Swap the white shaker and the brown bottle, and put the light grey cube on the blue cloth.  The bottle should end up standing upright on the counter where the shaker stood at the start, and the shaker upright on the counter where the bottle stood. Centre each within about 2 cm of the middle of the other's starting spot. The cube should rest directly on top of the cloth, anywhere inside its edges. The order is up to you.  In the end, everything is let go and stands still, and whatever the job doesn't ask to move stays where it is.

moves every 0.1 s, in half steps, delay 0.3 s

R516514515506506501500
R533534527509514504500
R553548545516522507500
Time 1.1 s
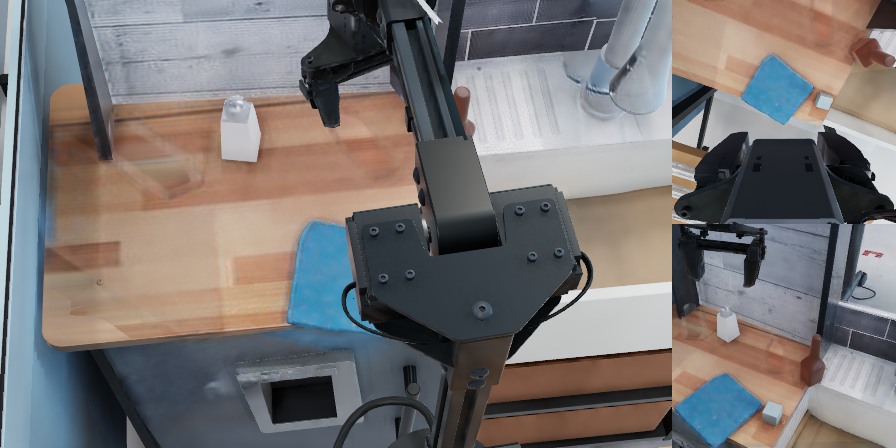C561 R505662367500599490411496454056

R570560556520530508500
R577570560523534509500
R575576561523534509500
R569580550520530506500
R560580540518528506500
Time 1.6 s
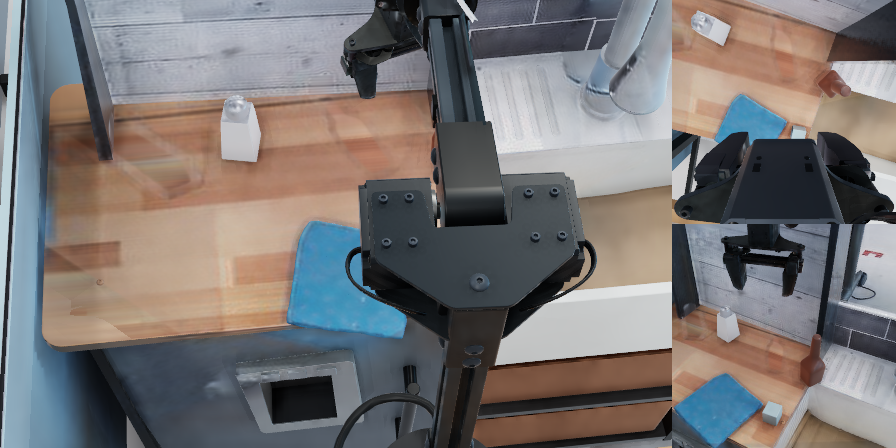C561 R514669379497599511406500465056

R539568520512522506500
R528556504507516503500
R513534495502510502500
R506520490497506503500
R506512492497506503500
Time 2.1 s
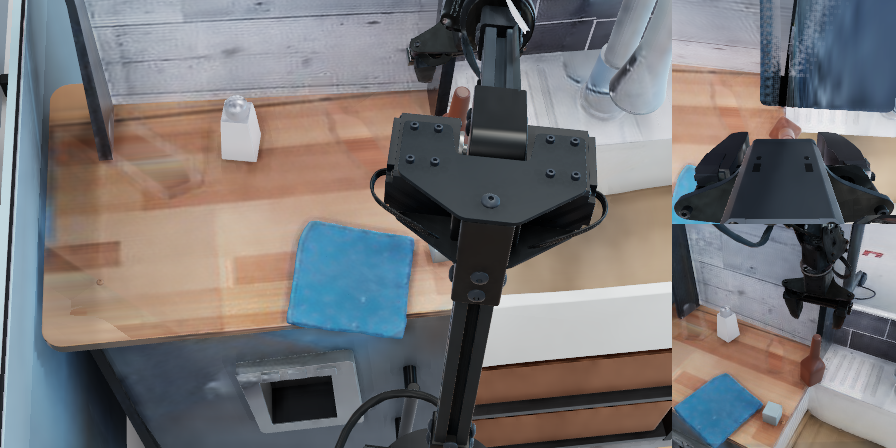C561 R526684393497595532401502484056

R508510492497506503500
R506510492497506503500
R506512490497506503500
R505508493
R503506497
hold
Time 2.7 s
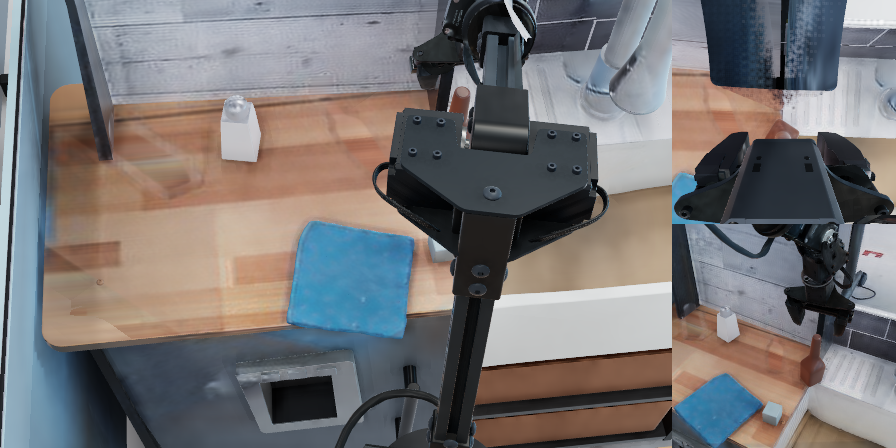C561 R527686392497594533401502485056

hold
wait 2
R500518498
R500536498
R497546497
R497548497
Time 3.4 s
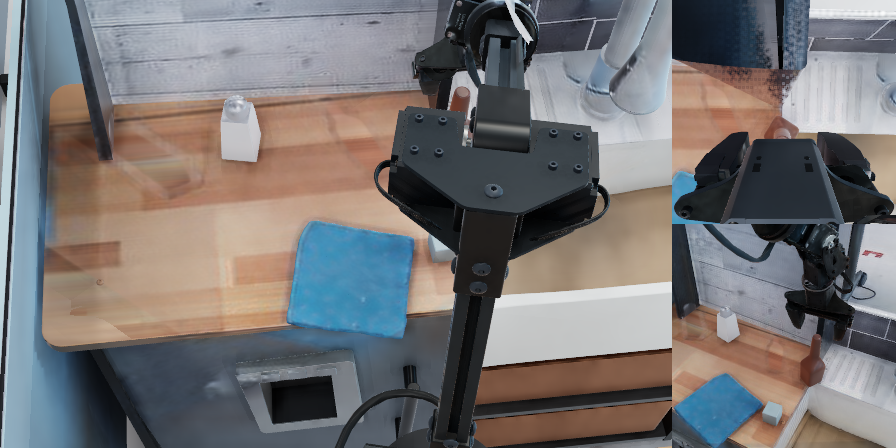C561 R528687392497595532401502486056

R498534498
R498524498
R498508500
R498504498
hold
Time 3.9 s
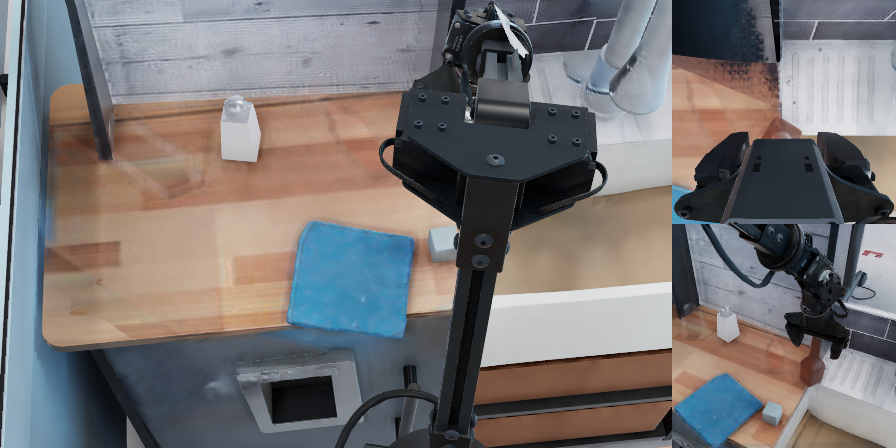C561 R528697392497595532401501488056

hold
R498500500500498500460
R496500501500498500460
R498498500500498500460
R498500500500498500478
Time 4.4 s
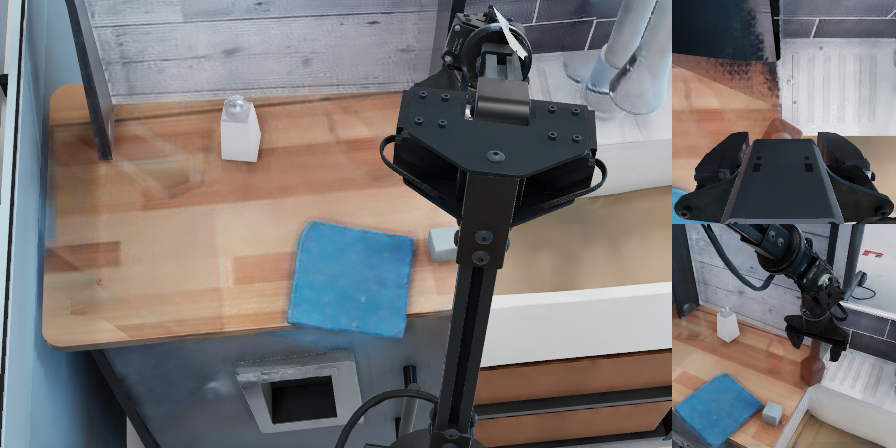C561 R528698392497595532401501488049

R498500500500500500483
R500500500500500500484
R500500500500500500484
R500470502
R499440504
R460442486
R423444478
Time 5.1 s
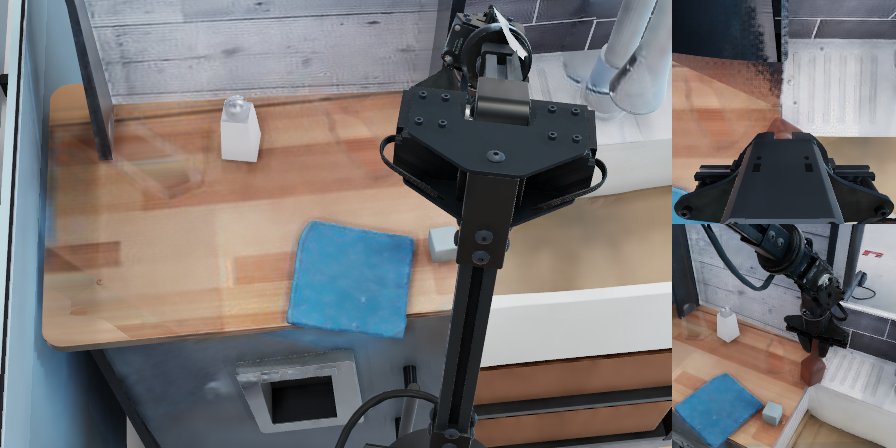C561 R528698391497595532401501487016

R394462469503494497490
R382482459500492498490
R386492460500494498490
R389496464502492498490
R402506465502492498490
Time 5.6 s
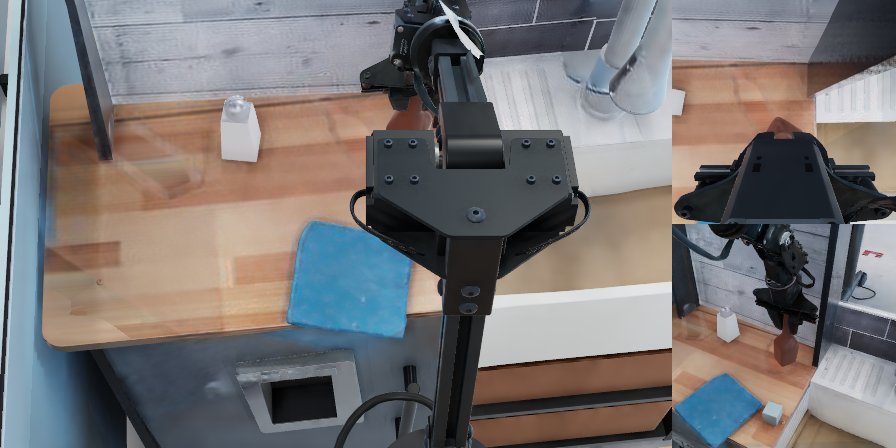C561 R513688386497595531400500491016

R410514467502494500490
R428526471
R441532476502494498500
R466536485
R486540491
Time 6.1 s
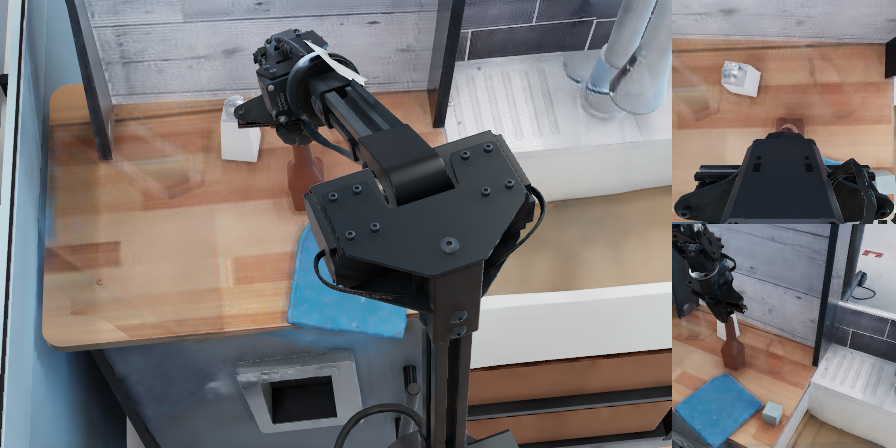C561 R489690378496595532401499490000

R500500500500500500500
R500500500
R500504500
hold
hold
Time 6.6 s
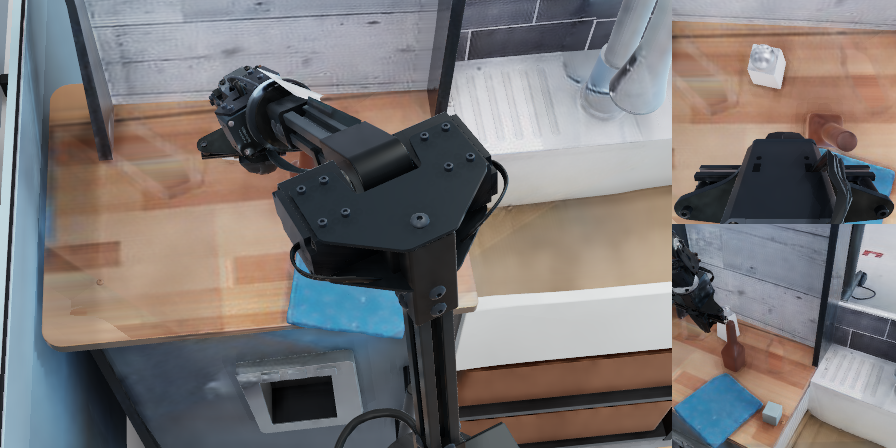C561 R483696376495595532401499489000

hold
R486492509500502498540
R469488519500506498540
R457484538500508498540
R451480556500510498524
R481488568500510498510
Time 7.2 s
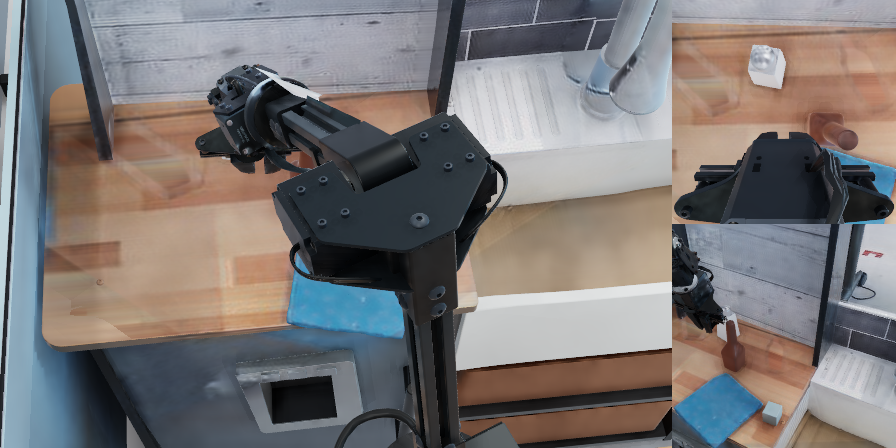C561 R482696376496595531400499491022

R508498572501510496500
R518510551499510496500
R518518535500508498500
R512512518
R504504507
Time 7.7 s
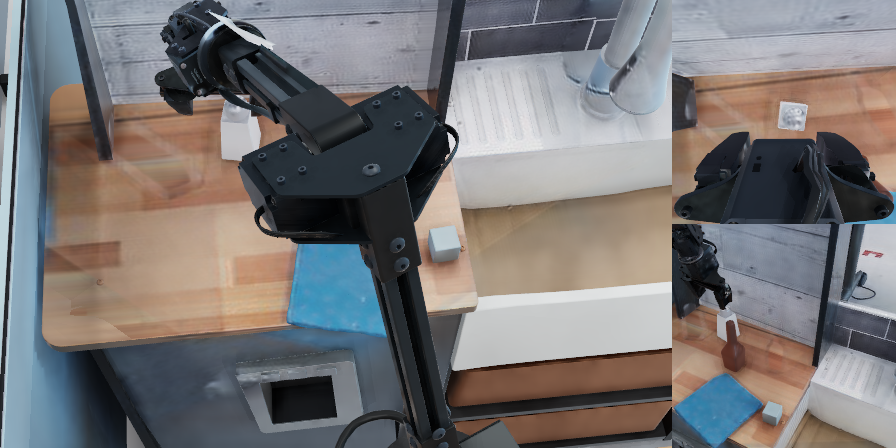C561 R474693390499595532400499499055

R501496506
R501496506
R501496504
R503496505
R503498503
hold
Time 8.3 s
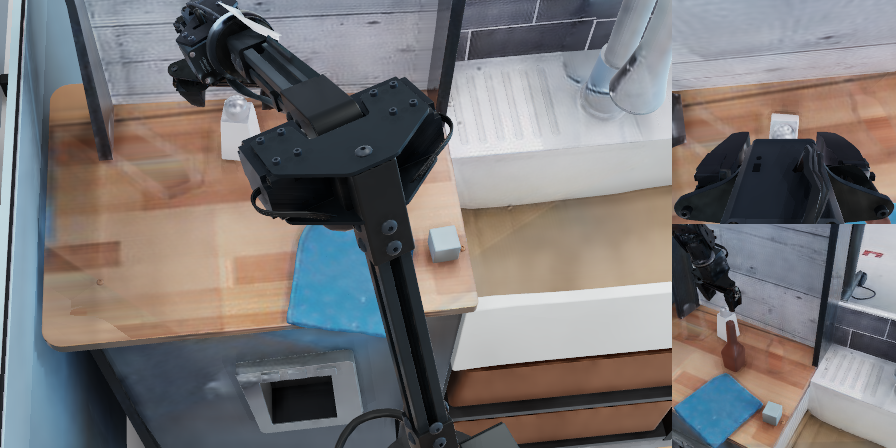C561 R476695392500595531400499502055

hold
hold
R500518502
R500538502
R502552498
R502554491
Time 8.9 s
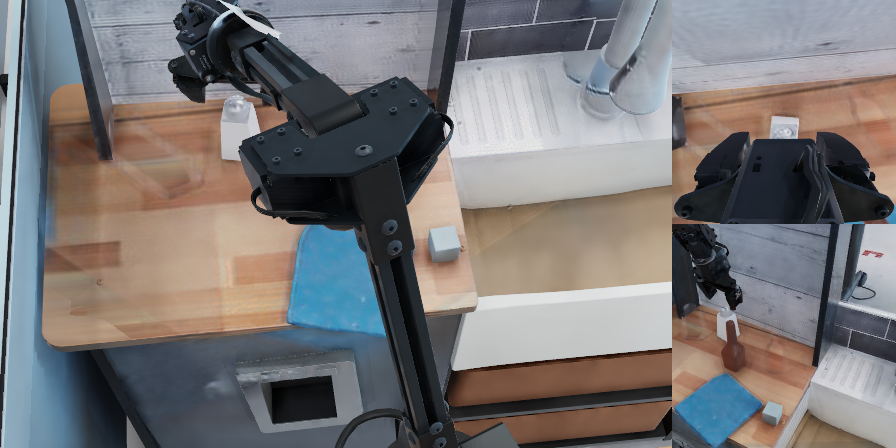C561 R476695393500595532400499502055

R501538494
R500530492
R497514495
R497506495
R497502497
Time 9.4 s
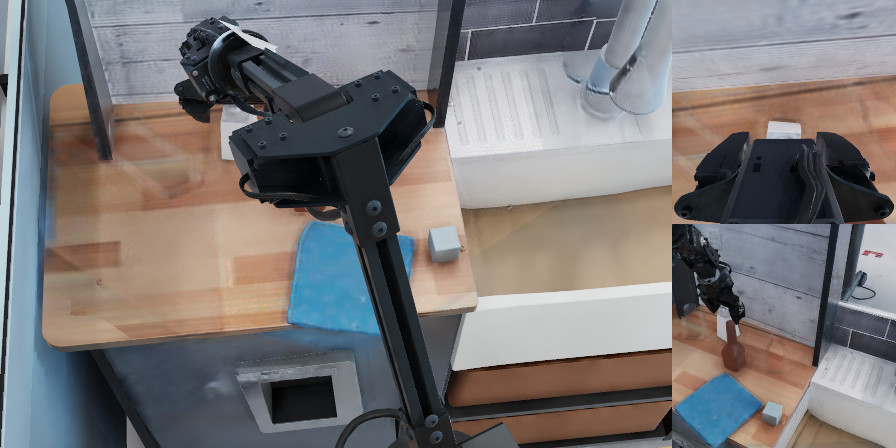C561 R476704394500595533400500501055

R499504496
R497504495
R497502497
R499502496
hold
hold
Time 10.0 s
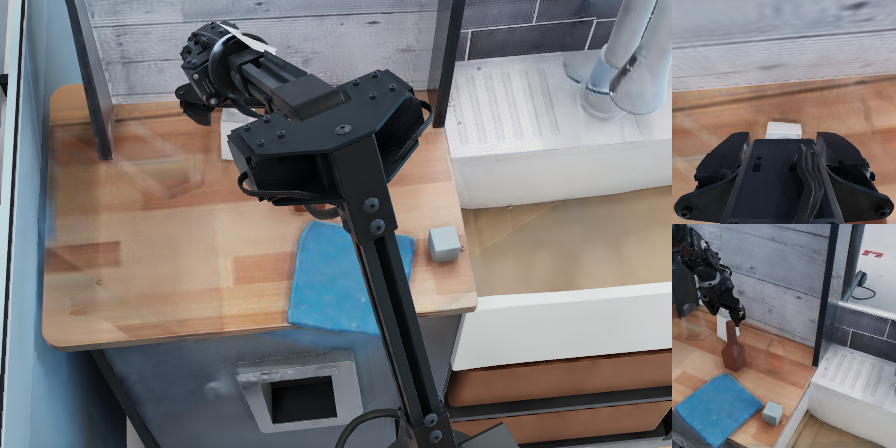C561 R476705394500595532400500501055

hold
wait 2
R500500500500500500460
R500500502500500500460
R500500500500500500460
R500500500500500500473
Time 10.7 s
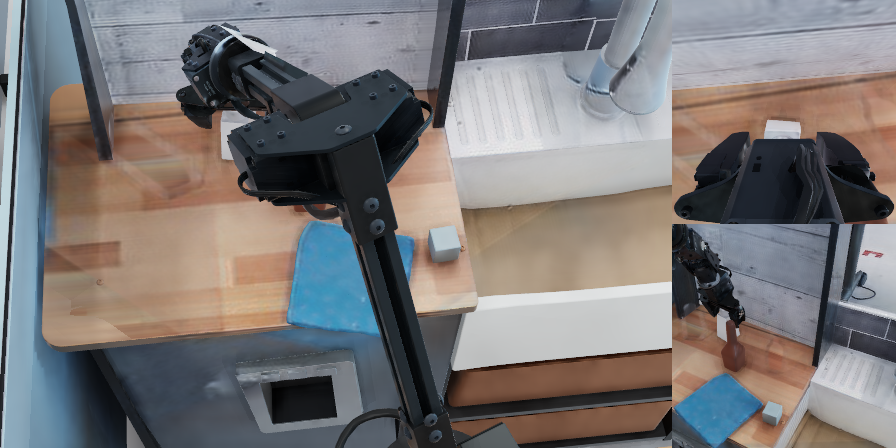C561 R477705394500595532400500502048

R500500500500500500473
R500500502500500500473
R499468504
R497436507
R524426505
R543420507503498503490
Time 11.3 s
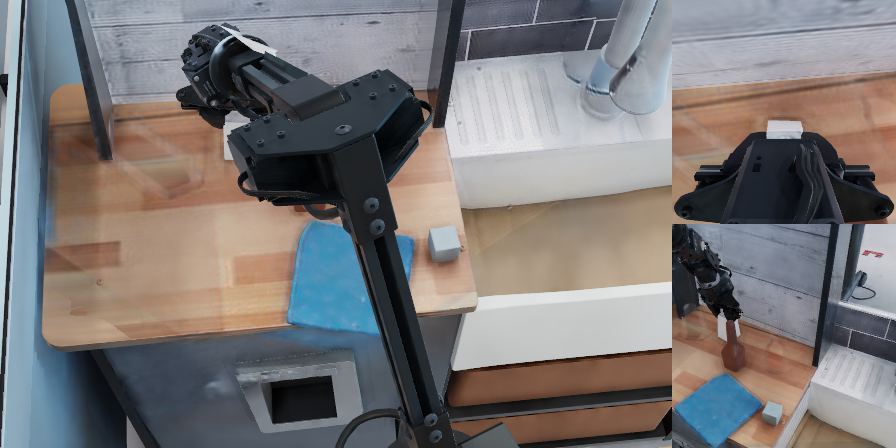C561 R477705393501595532400500502028

R580442502
R602462499500500502490
R612488487
R611500481500502502490
R607510482
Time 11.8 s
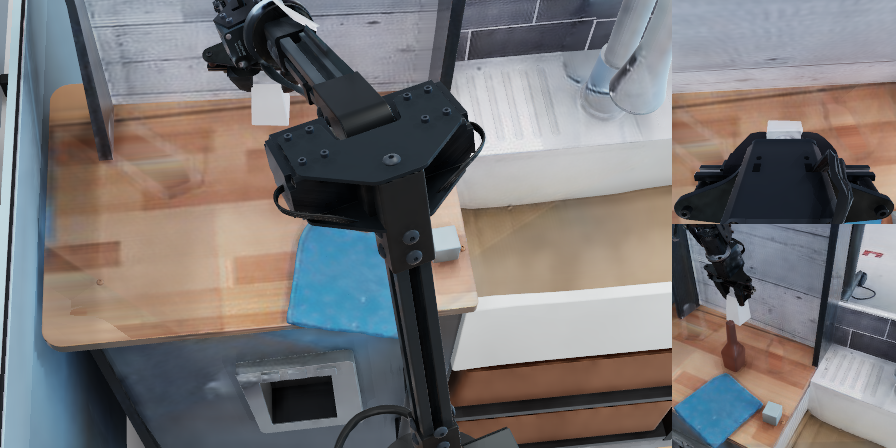C561 R487691394500595532400501498028

R602516487500502502490
R591528494
R582540498500504502490
R561542507
R550542511496502501490
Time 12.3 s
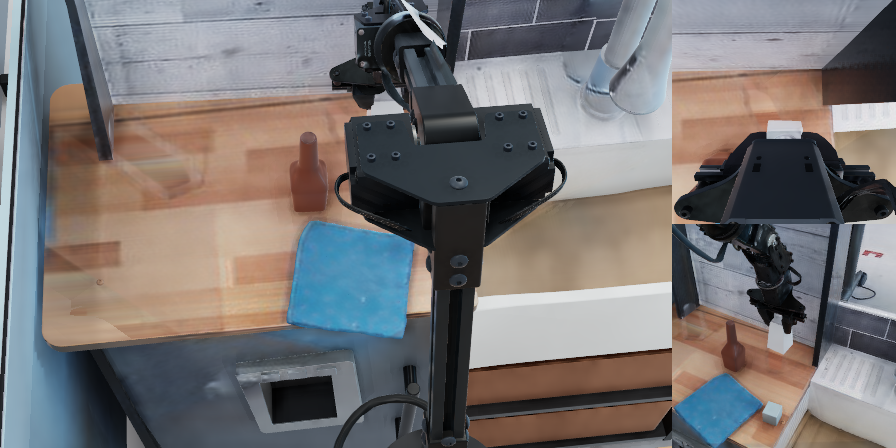C561 R511693391500595531400502495028

R526538508
R511538502
R502528500
R500522498
R500510500
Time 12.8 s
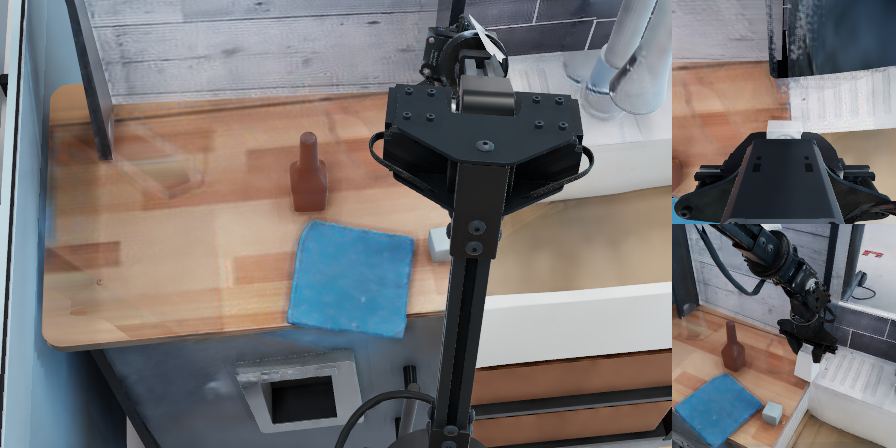C561 R525702391500595531400502496028

R500504498
hold
hold
R500500500500500502529
R500498500500500502529
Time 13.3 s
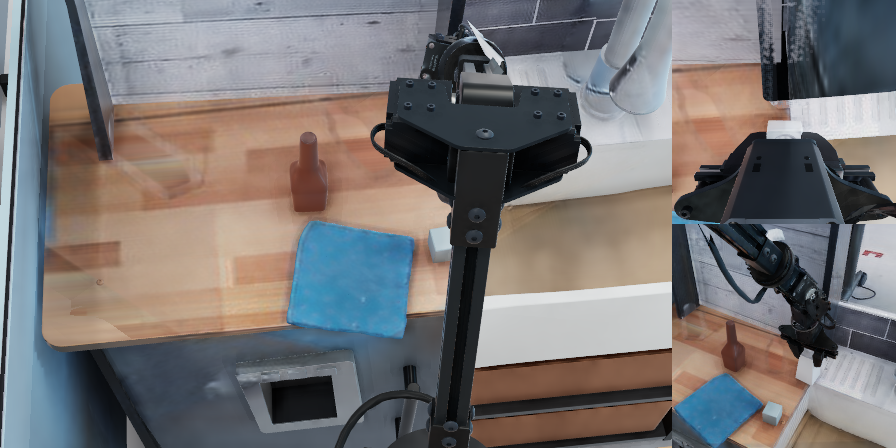C561 R525705392500595532400502496028

R501472494500500500523
R502446489
R502440465492496500500
R503448440484490500500
R501486416475488497500
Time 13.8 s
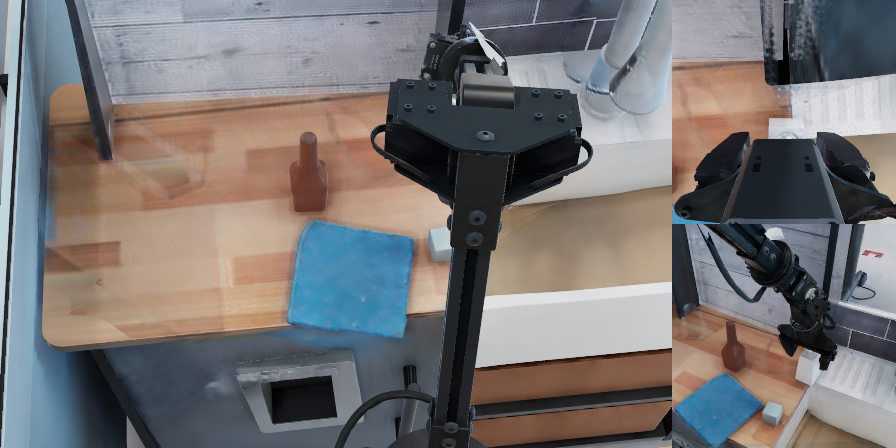C561 R525703391499595531400501495055

R500516408472486496500
R497542413472486496500
R498554427477486497500
R496548456483488498500
R497538476487492497500
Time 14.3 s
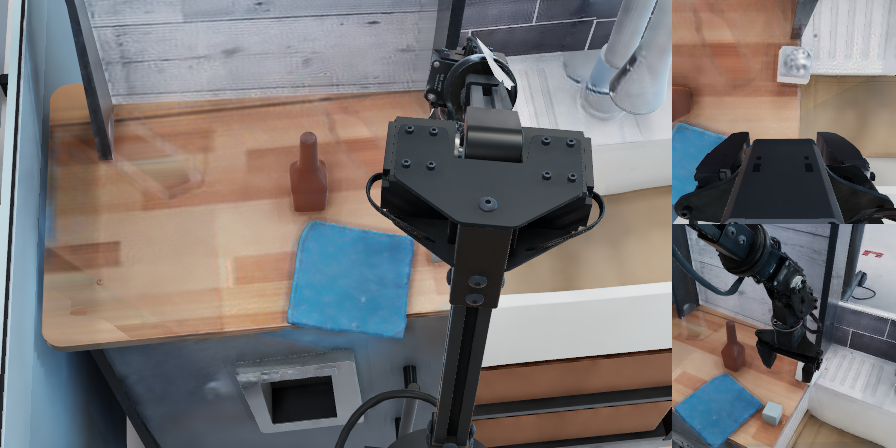C561 R524699374499599514401500487055

R498520490493494497500
R499508494
hold
hold
R497512497
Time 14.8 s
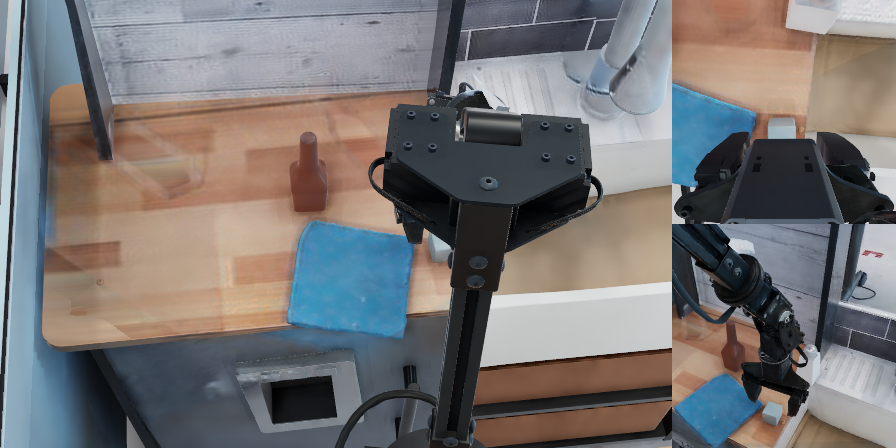C561 R525707365500600503402501482055

R497522495
R497528495
R497530497
R498524498
R495516497
R496506499
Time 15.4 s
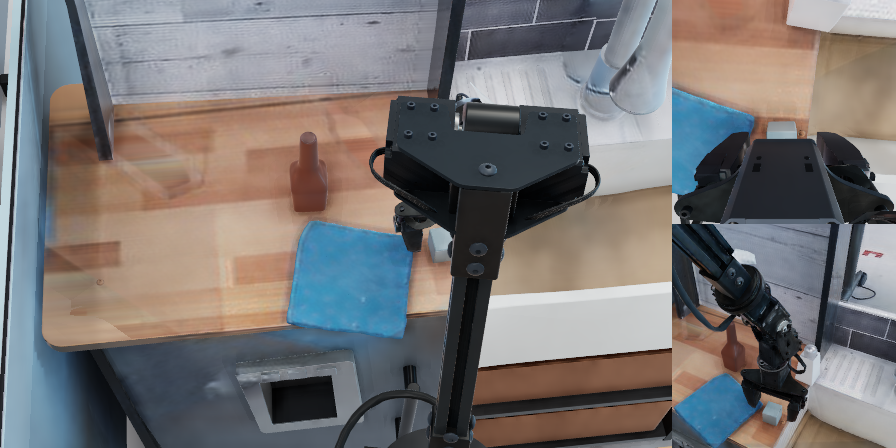C561 R525711365501600504402501482055

R496504499
hold
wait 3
R498500500500500500460
R498500500500500500460
R500500500500500500460
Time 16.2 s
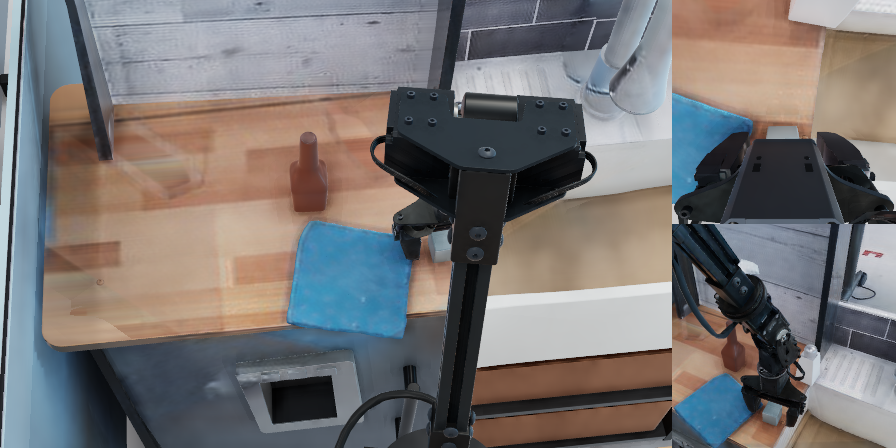C561 R525714365501600503402501481055

R500500500500500500476
R500502498498500500477
R500500500500500500477
R501472504
R502444508
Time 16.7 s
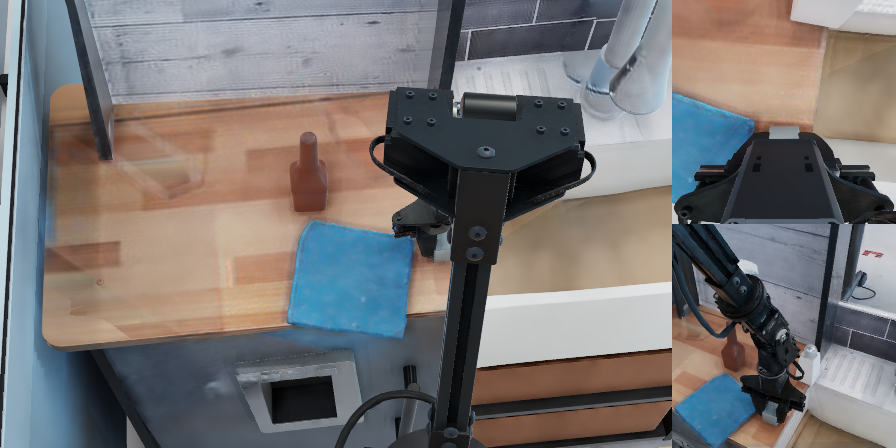C561 R524714365501600503402501481024

R470440494500504500490
R440448481504508499490
R422470474
R422490471500500500490
R436514471
R449532475500500500490
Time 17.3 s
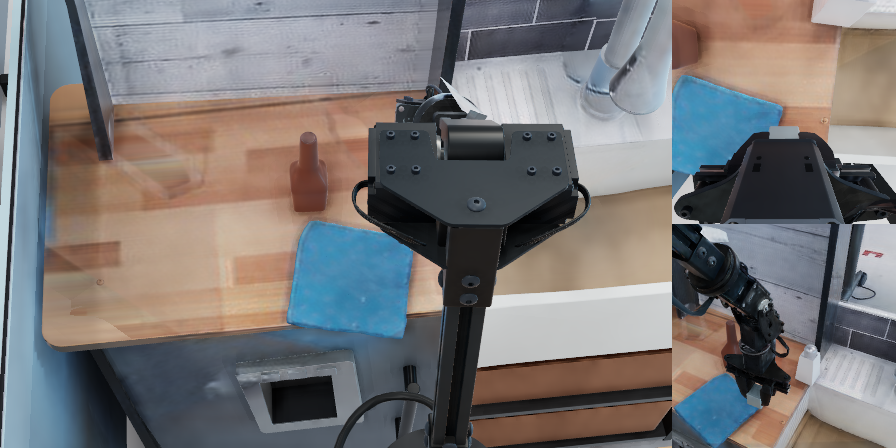C561 R517705362500600502401500486024

R471538482
R489538488
R497530495
R498520498
R498508498
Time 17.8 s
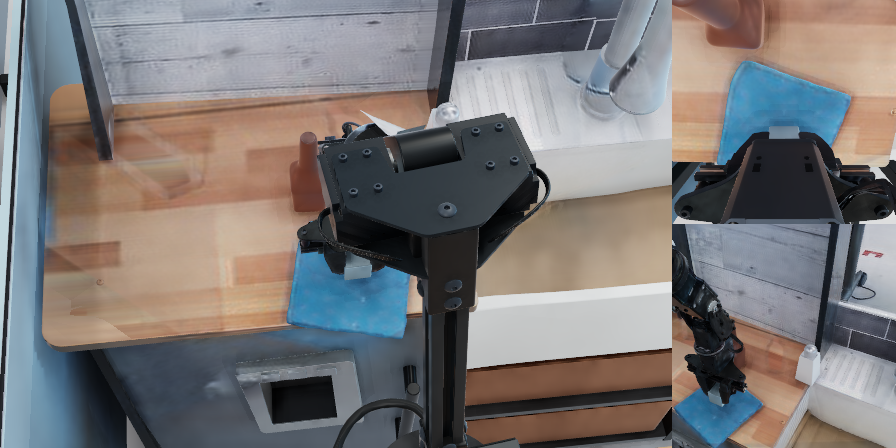C561 R504710357500600503401500486024

hold
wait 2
R498498500500502500533
R500498500500502500533
R495470505500502500526
R492444512500502500506
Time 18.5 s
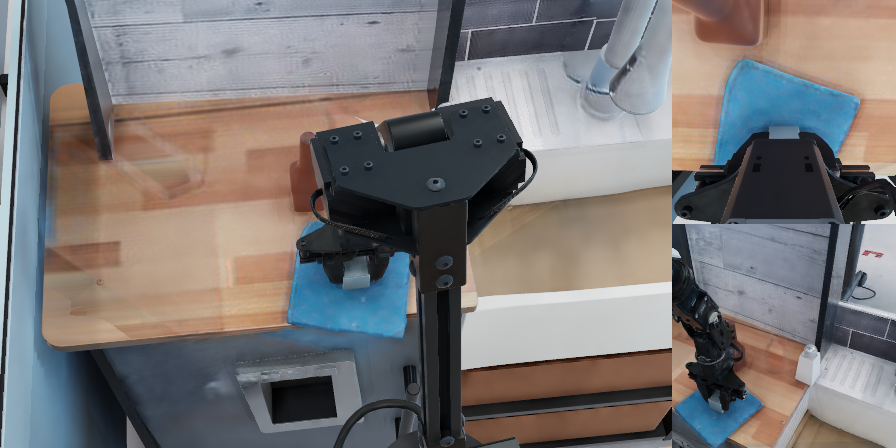C561 R504713357500600503401500486027

R474424529
R456414541
R451416554506496499500
R455420565506496499500
R478436577
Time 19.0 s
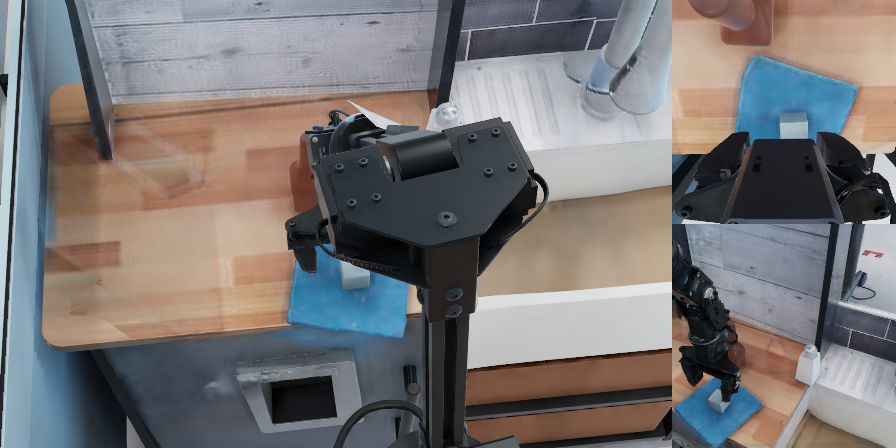C561 R500704357500600498401500490055

R504454579
R513484559
R516504542
R513504520
R510498508
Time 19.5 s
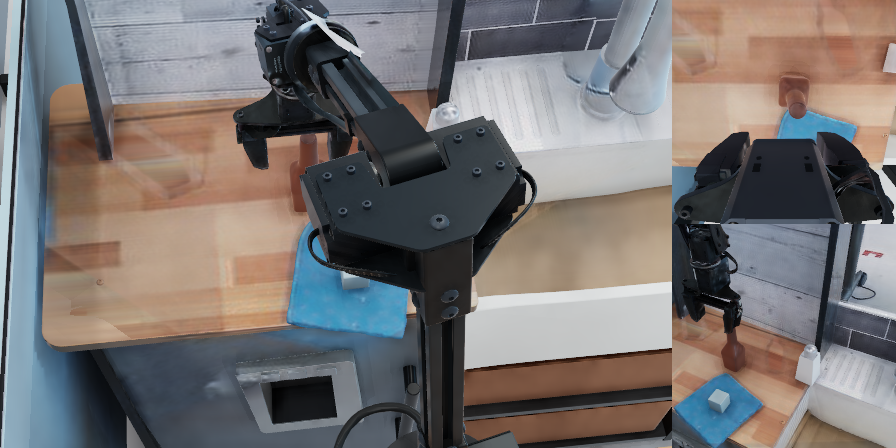C561 R492688373498600502401499488055

R510494506
R510494506
R509494504
R509494504
R505494505
R503496503
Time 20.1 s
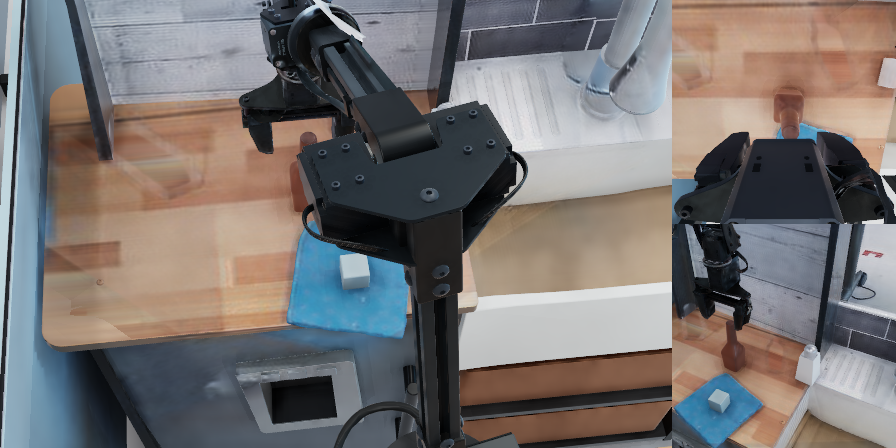C561 R492689377499600502401499488055

hold
hold
hold
hold
R500518498
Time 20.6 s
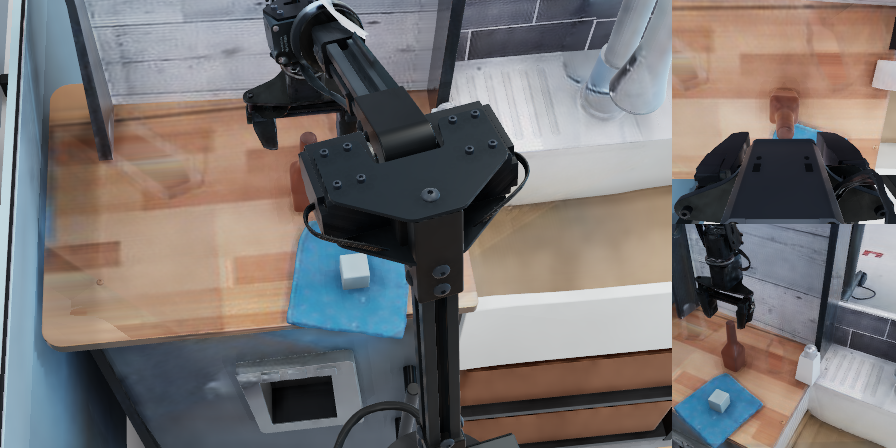C561 R493689377500600502401500488055

R498538498
R498548498
R494550493
R494536491
R494524493
R495514495
R497510495
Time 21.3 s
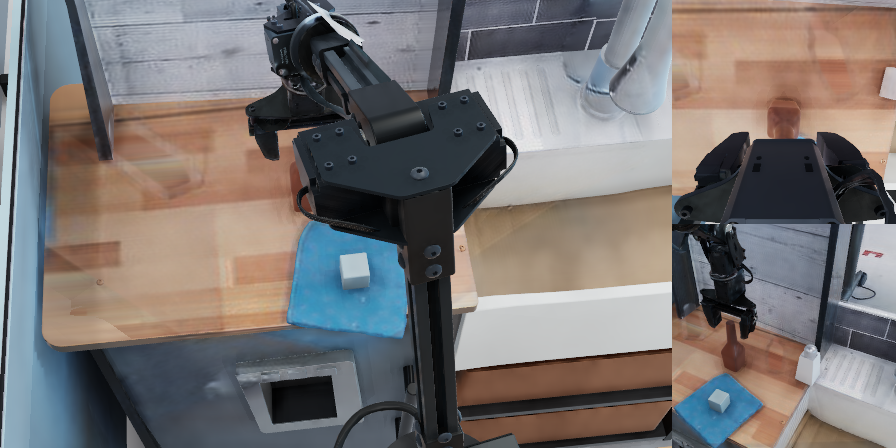C561 R493696379500600503401500488055

R499506494
R497508495
R497506495
R497506497
R497504497
R497502497
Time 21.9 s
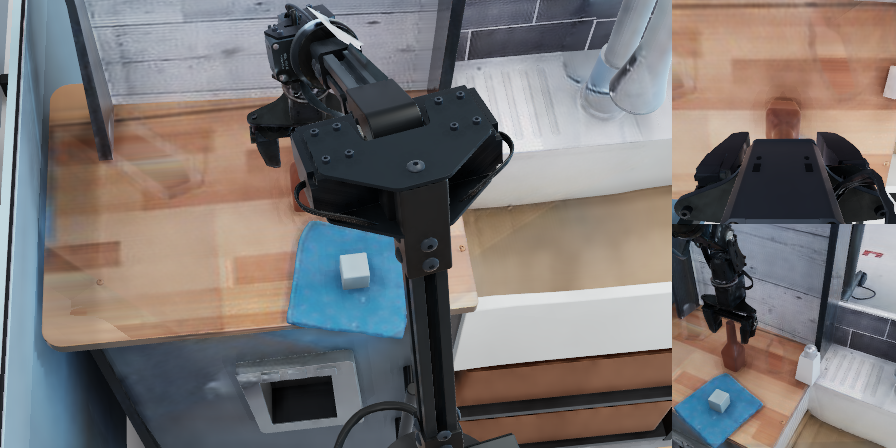C561 R493697378500600503401500488055

hold
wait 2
R500500500500500500460
R498500500500500500460
R500500500500500500460
R500502498498500500479
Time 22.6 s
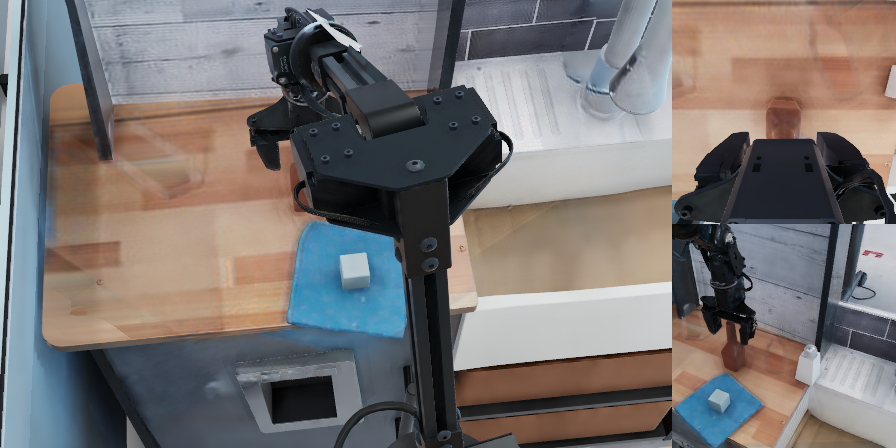C561 R493698378500600503401500488048

R500500500500500500484
R500500500500500500485
R500500500500500500485
R499468504
R498434511
R473444527
R446460553507500503490
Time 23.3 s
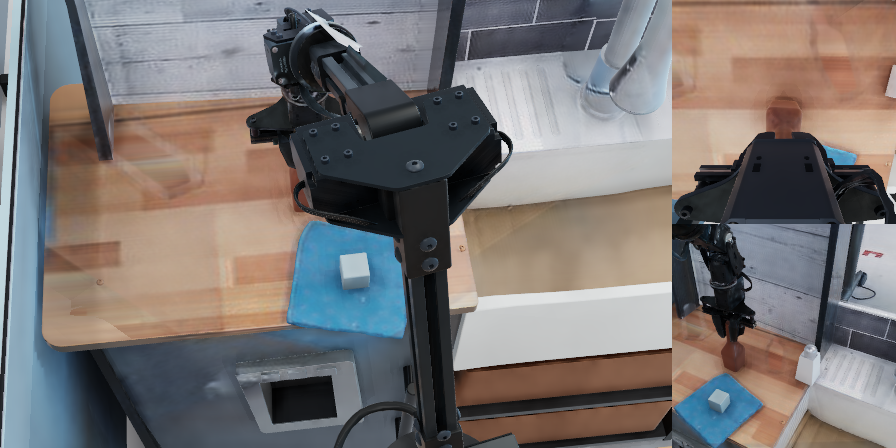C561 R493698377500600502401501488016

R434486554
R435506549
R446520543
R457528534
R477536515
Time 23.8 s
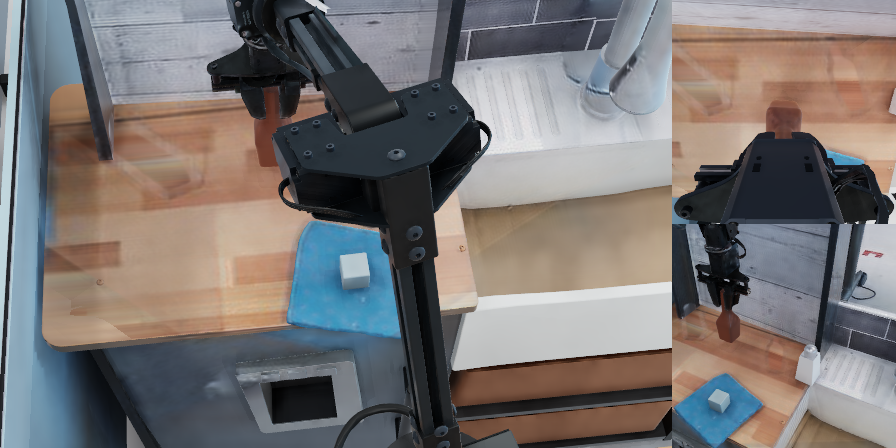C561 R484689386499600503401500488016

R493540504
R498528502
R500518500
R498506502
hold
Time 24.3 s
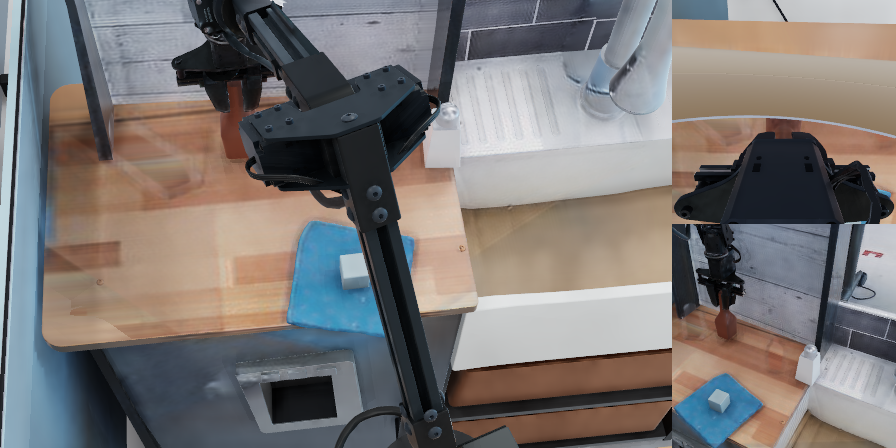C561 R476697392500600502401500487016

hold
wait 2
R500500500500502500540
R500498500500500500540
R498458502500500500531
R497418507500500500511
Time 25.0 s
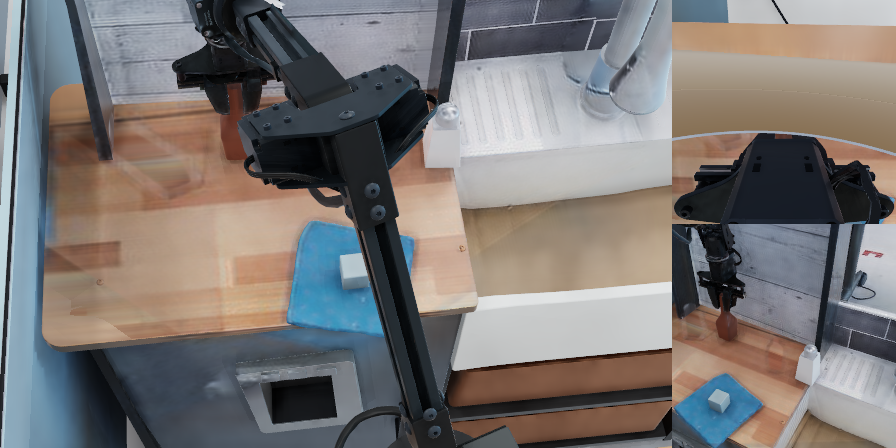C561 R476698392499600503401500487016

R500402492
R504392481505500503500
R504422474
R503452477
R502476483
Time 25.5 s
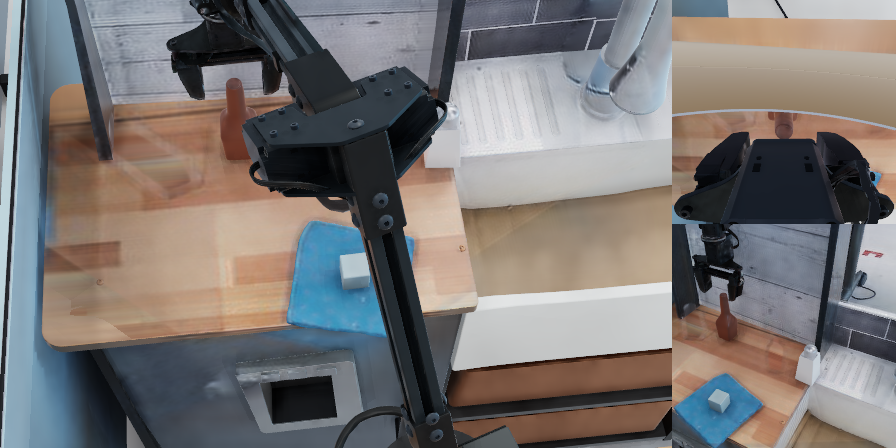C561 R477687390500600500401500487055

R504492491
R503492495
R503492495
R501494496
R503494497
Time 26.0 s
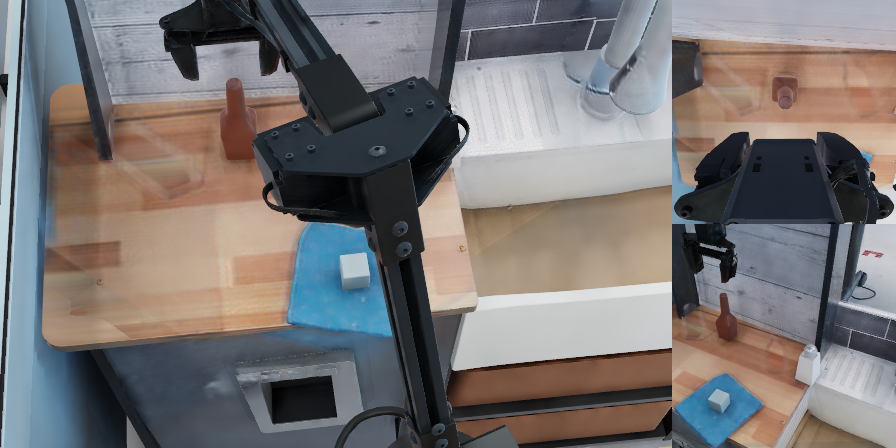C561 R477679388499600502401499487055

R502494498
R502496498
hold
hold
hold
hold
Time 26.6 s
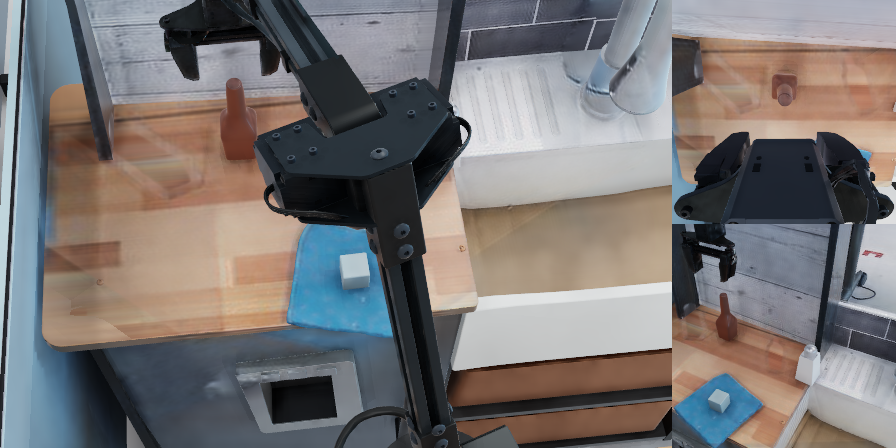C561 R477678387499600502401499488055

hold
hold
hold
hold
hold
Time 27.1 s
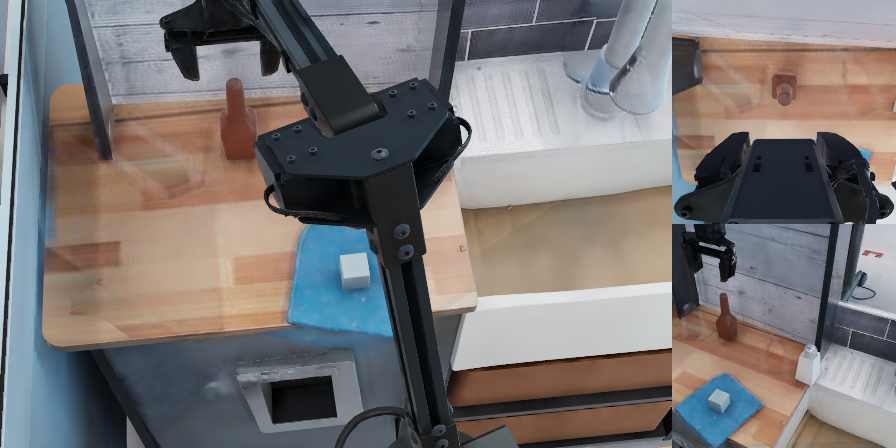C561 R477678387499600502401499488055

hold
hold
hold
hold
hold
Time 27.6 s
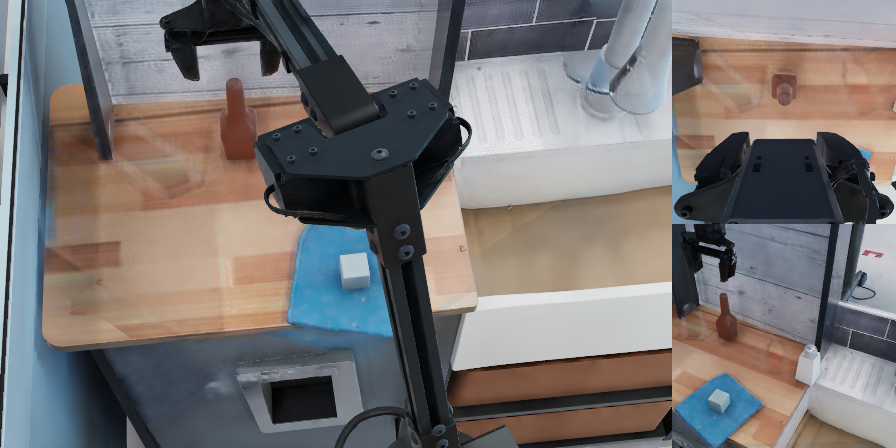C561 R477678387499600502401499488055

done
